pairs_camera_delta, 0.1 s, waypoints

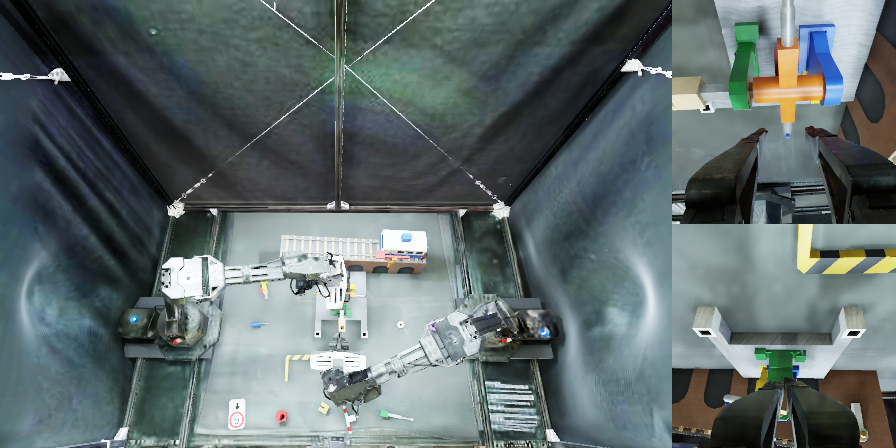R 9 333 1110, 3 -32 95, -100 -2 2, 0. L 33 204 1123, 26 43 86, 2 -90 44, 28. Camera 1228, 0 -44 -90

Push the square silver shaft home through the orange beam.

R: position x=+0 y=-12 z=+3 rotation rx=-0.1 ry=-0.3 rz=-0.3 | L: position x=+0 y=+0 z=+0 rotation rx=+0.2 ry=+0.2 rz=+0.1 grip=+1
